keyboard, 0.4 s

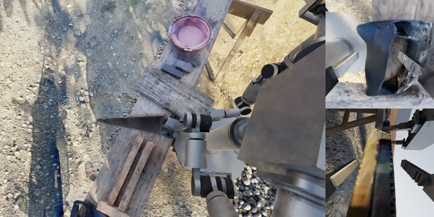R 212 927 194, -98 18 -13, -18 -98 -1, 77. L 77 917 123, -9 100 -1, -93 -8 36, 71. Camera 942, 0 96 27, 100 0 0

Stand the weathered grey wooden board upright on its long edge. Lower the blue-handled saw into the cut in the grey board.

R> a4 f1 L> f2 w1 i1 x1
